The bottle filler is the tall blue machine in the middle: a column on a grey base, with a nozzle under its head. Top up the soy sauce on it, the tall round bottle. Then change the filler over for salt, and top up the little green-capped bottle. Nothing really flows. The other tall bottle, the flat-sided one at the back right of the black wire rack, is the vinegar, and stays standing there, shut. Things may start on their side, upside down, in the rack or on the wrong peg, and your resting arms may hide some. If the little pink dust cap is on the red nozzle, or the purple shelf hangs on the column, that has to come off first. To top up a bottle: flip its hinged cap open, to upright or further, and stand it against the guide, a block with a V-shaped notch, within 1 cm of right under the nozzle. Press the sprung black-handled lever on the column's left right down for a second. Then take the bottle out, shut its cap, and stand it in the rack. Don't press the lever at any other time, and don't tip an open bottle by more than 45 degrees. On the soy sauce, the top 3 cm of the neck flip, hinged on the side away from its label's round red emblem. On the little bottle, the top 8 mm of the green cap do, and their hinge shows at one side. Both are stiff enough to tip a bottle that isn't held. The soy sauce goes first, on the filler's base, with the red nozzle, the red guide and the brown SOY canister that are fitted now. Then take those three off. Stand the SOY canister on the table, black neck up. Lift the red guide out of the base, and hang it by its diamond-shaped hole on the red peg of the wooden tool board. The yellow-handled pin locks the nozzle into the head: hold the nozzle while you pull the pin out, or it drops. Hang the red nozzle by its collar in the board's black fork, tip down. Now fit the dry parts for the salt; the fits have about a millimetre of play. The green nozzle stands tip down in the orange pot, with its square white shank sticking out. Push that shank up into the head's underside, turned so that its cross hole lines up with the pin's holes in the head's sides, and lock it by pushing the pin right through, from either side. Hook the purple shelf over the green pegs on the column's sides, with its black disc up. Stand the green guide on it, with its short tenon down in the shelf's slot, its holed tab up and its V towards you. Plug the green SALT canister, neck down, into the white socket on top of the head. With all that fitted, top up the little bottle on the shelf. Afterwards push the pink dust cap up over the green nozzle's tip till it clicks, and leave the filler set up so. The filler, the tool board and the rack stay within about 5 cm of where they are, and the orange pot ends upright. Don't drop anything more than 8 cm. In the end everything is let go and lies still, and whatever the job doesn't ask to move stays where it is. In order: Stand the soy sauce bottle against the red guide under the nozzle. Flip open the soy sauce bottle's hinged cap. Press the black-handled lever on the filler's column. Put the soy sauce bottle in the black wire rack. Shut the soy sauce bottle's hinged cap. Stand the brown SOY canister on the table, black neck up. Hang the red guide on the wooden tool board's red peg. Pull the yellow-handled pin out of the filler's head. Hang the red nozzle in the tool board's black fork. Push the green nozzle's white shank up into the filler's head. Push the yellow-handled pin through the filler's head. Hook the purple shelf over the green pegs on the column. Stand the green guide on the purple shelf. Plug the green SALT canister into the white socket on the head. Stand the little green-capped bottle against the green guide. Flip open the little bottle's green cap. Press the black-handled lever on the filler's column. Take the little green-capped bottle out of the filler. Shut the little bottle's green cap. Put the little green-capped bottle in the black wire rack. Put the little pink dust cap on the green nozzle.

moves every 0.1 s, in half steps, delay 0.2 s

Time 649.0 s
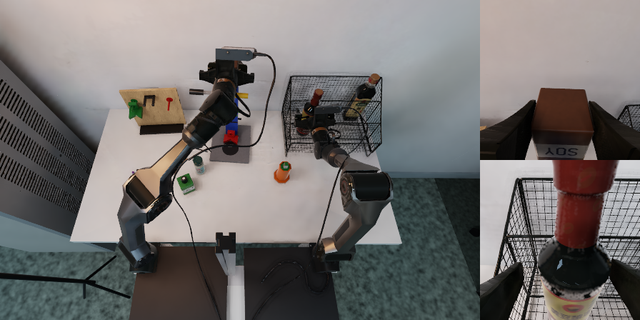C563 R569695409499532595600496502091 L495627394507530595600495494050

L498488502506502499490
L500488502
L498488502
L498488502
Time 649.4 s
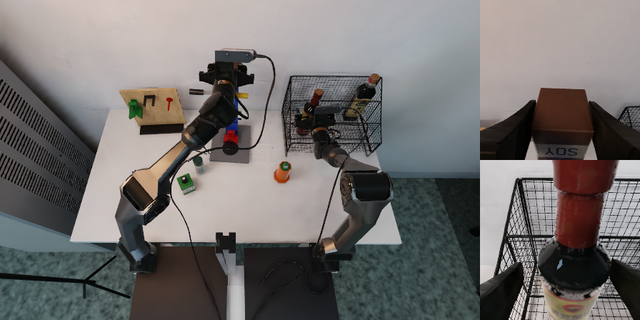C563 R569695409499532595600496502091 L495627394507529595600495494050

L498488502
L498488502
L498488502
L498488502
L498488500506500499490
L496488497507500497490
L496488497507500497490
L496488497506500499490
L496488497
L496488497
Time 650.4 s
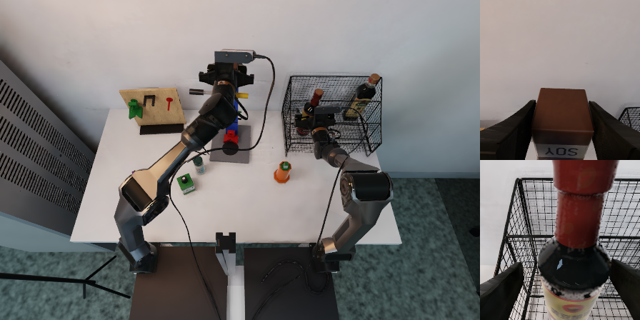C563 R569695409499532595600496502091 L495627394507528596600495494050

L496488497
L496488499
L496488499
L498490500
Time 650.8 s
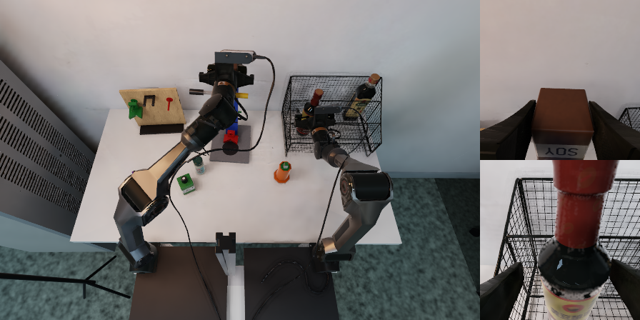C563 R569695409499532595600496502091 L495627394507528596600495494050

L498490500
L498490500
L497488495
L495488493
L495488493
L495488493
L495488495
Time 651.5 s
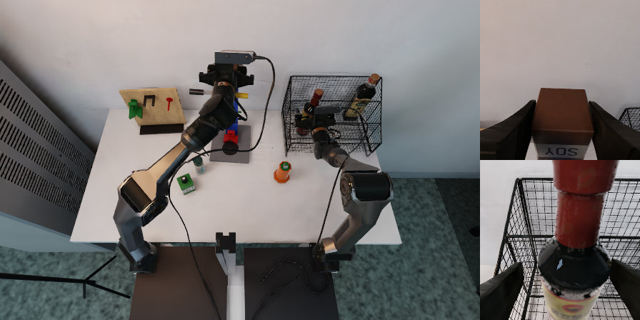C563 R569695409499532595600496502091 L495627394507527596600495494050

L495488495
L495488495
L495488495
L495488495
L497488495
L497490495
L497490495
L497490495
L497492495
L497492495
L498494498
L498496498
L498496498
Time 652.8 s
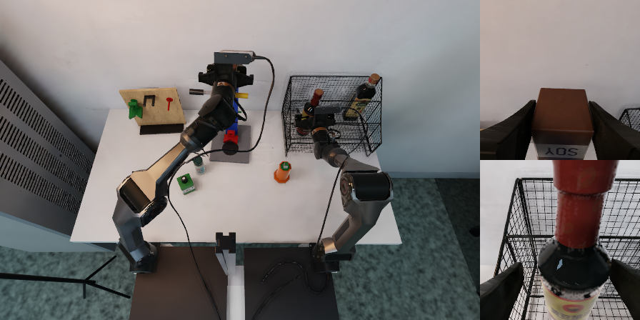C563 R569695409499532595600496502091 L494627393507527596600495494050

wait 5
L498492500
L498486500
L498484500
L498486500
L500492502
L502498502
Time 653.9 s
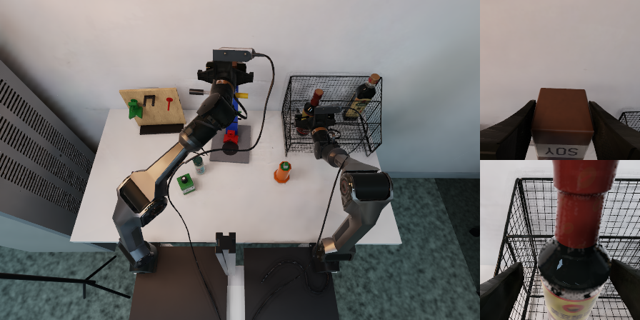C563 R569695409499532595600496502091 L494623393508525596600494493050

L505504505
L511508508
L515510509
L516510511
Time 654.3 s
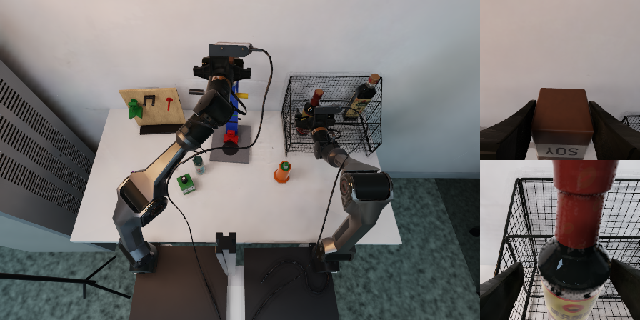C563 R569695409499532595600496502091 L492618392506525597600494495050

L516510511
L518514511
L516512511
L518510511
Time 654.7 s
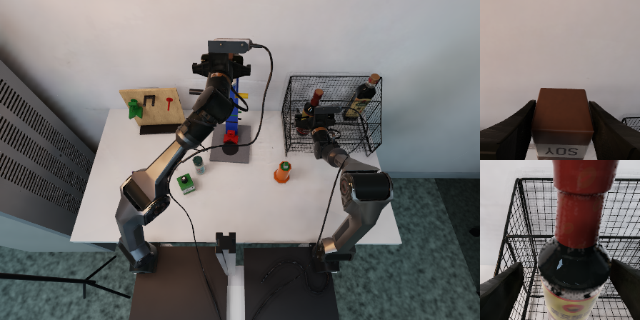C563 R569695409499532595600496502091 L492616391506525597600494495050

L518512511
L518516511
L518520511
L520524512
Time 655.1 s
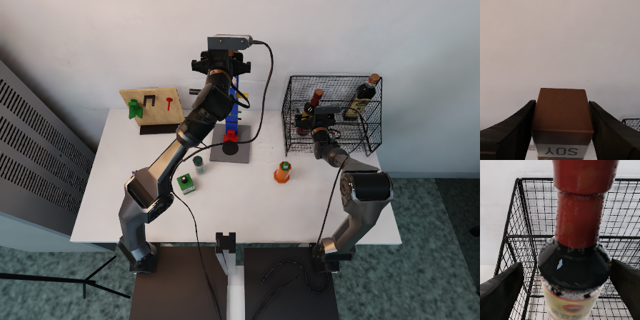C563 R569695409499532595600496502091 L492614391506525597600495495050

L520524512
L520524512
L518524511
L516520511
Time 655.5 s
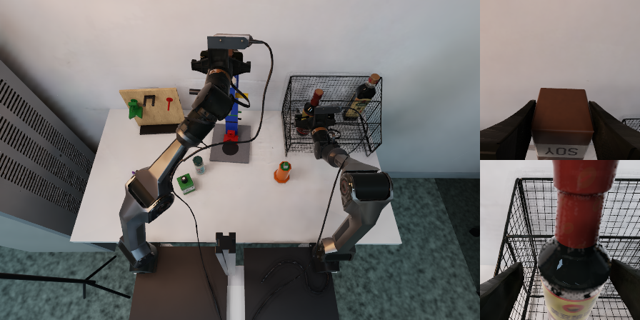C563 R569695409499532595600496502091 L492614392506525597600495495050

L513512506
L508504503
L504496501
L502494500
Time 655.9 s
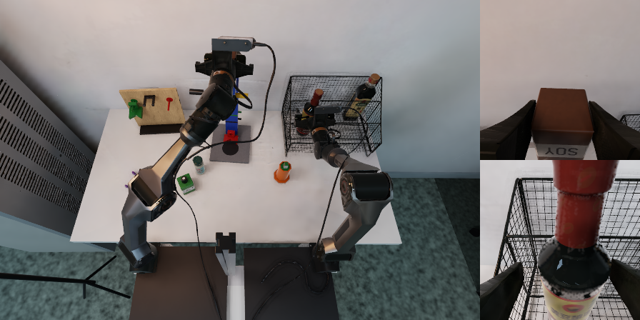C563 R569695409499532595600496502091 L494618393507527596600495494050

L500496500
hold
hold
hold
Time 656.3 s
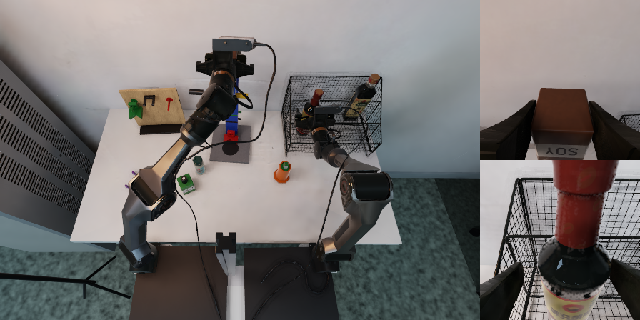C563 R569695409499532595600496502091 L494617393507527596600495494050

hold
L509500485496504487490
L519502473490506476490
L528512458484506465490
L533518449477506457490
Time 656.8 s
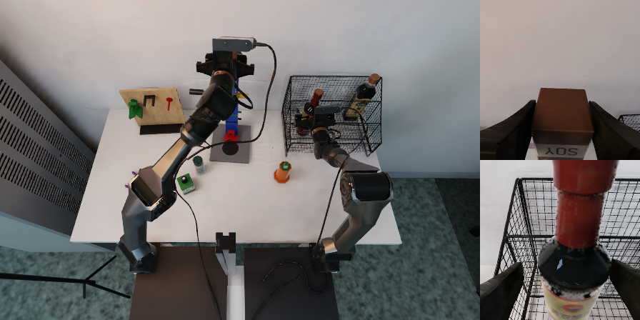C563 R569695409499532595600496502091 L495618392511529595599488493050

L534536443471504458490
L530552442464500459490
L528570446461496465490
L525578448459494468490
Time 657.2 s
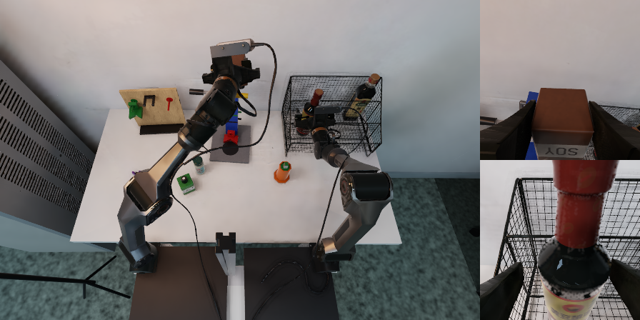C563 R569695409499532595600496502091 L500622385519537591594468493050

L515558462469494478490
L510560463469494480490
L509566461469492482490
L507558463470492485490
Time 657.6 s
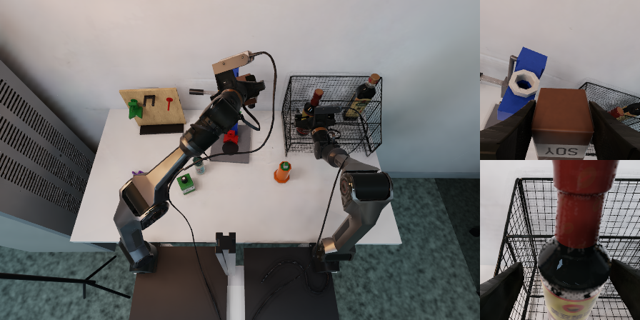C563 R569695409499532595600496502091 L504634379523551583588453504050

L509566461468490484490
L509574461466490486490
L507568463470490487490
L505572460468490488490
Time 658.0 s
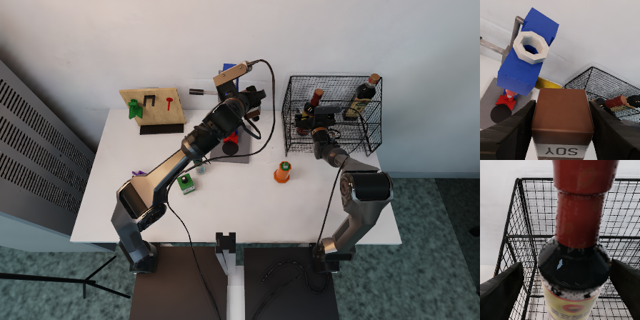C563 R569695409499532595600496502091 L505643376524560576584448515050

L505576458466488488490
L505568462468488488490
L505574460465488490490
L504578456465486490490
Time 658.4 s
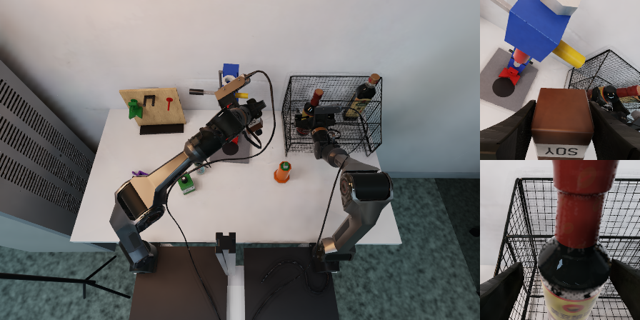C563 R569695409499532595600496502091 L507655371525570567579446528050

L503576460467488492490
L503578458465486494490
L505578458465486492490
L505576460467486494490
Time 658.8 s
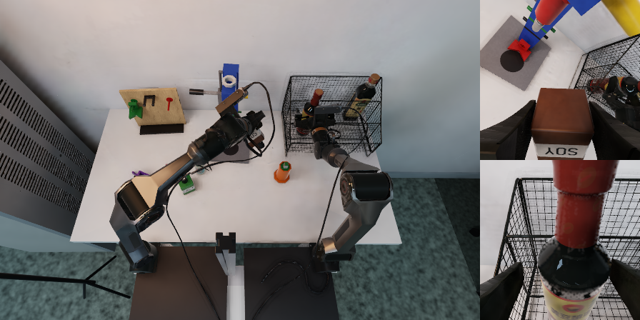C563 R569695409499532595600496502091 L508668366525580554573448544050

L505586460464486496490
L507590459462486495490
L507588463464488496490
L507590463464486496490
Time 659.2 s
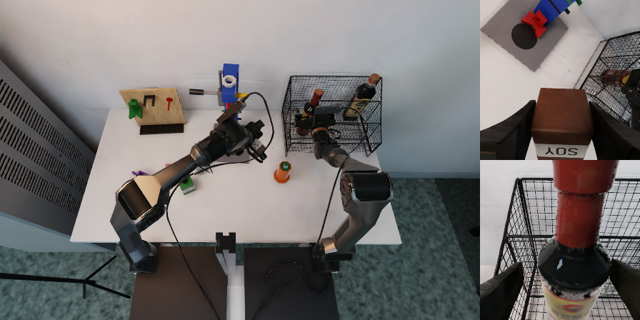C563 R569695409499532595600496502091 L509678361525587544568453556050

L507592463464486496490
L504586464466486496490
L505588462464484498490
L505590460462484497490
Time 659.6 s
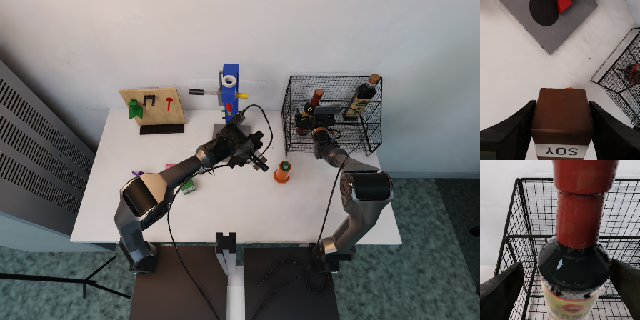C563 R569695409499532595600496502091 L510693355525593529562462569050

L503586460464484498490
L503590460462484499490
L503592460462484499490
L500580465465486500490
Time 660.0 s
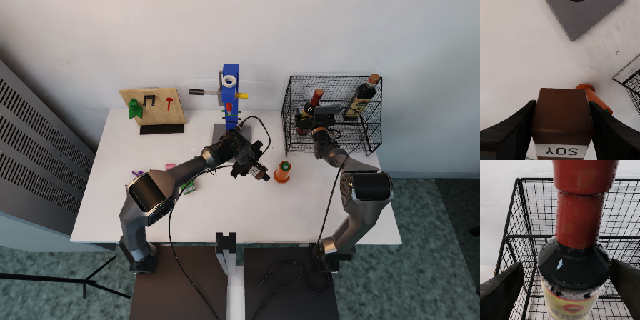C563 R569695409499532595600496502091 L511707351525596514556474579050

L498574467470486499490
L497566471472488499490
L498558475474490499490
L496544479480492501490
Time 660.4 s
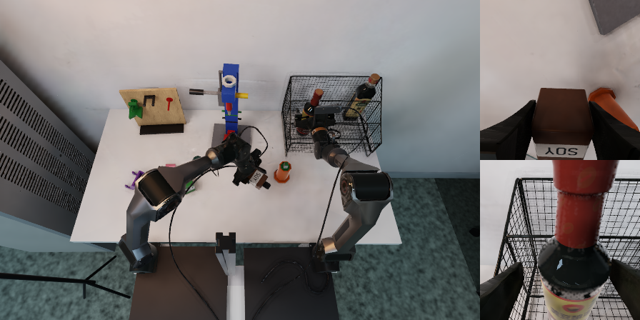C563 R569695409499532595600496502091 L511716348526597504550483585050

L493538481481494503490
L493534481484494501490
L493534481484496501490
L493532483486496502490
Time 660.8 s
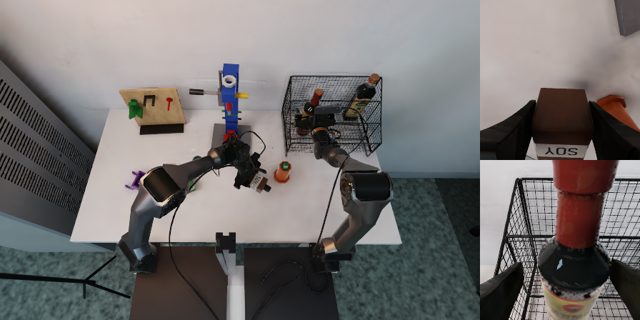C563 R569695409499532595600496502091 L512722347527596499546488588050

L493528483485496504490
L493528483485496504490
L493528483485496504490
L493524483486496502490
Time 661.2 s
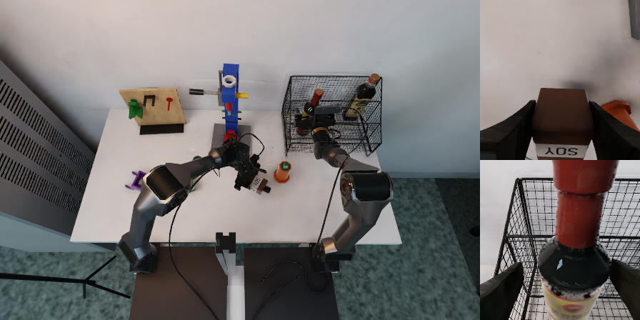C563 R569695409499532595600496502091 L512726346527596496545491589050

L493518484487498502490
L493514484489498502490
L493512484491500503490
L493510484491500503490
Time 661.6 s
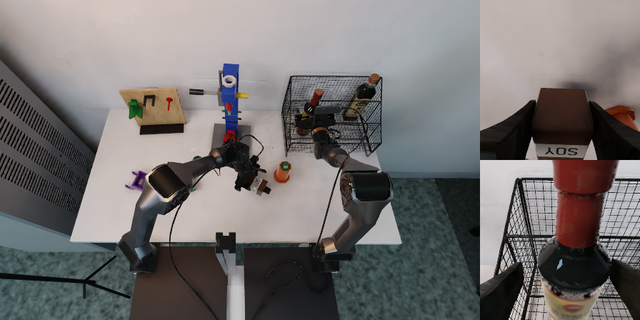C563 R569695409499532595600496502091 L512727346527596494543493590050

L493510484491500503490
L491510482491500503490
L493510484491500503490
L492508488493500503490
L495502493
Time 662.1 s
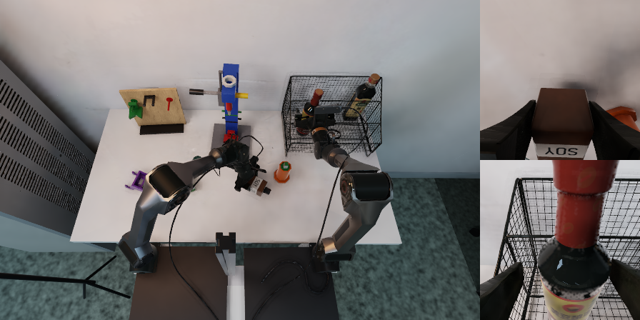C563 R569695409499532595600496502091 L511728345527596493543495590050

L497500495
L497500495
hold
hold
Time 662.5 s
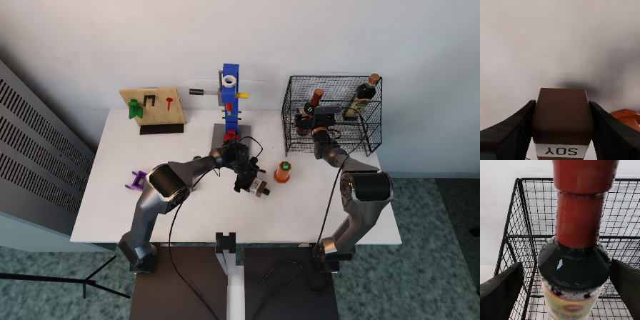C563 R569695409499532595600496502091 L511729345527596491543496590050

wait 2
L503510494
L506518489498500500490
L506524487
L508520491
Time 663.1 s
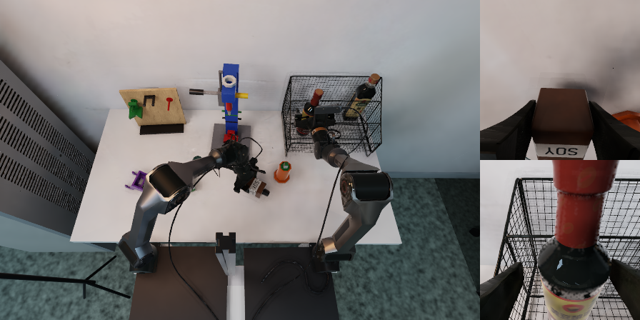C563 R569695409499532595600496502091 L510730343526596490543498590050

L509520495
L508518499
L508520499
L508520501
